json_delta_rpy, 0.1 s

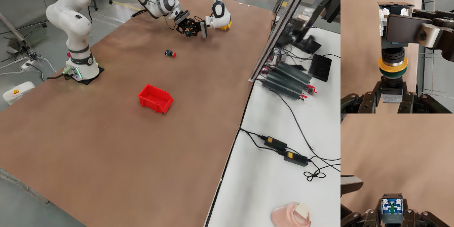R 415 150 84, 59 12 -80, -54 -67 -50, 34. L 353 227 59, -87 -34 -36, -35 -10 93, 36. Camera 862 -1149 865, -23 56 -80, 89 45 6

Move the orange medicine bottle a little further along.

{"right": {"position": {"x": 1.6, "y": -1.8, "z": 1.1}, "grip": 0.00}, "left": {"position": {"x": -1.2, "y": 1.5, "z": -0.1}, "grip": 0.00}}
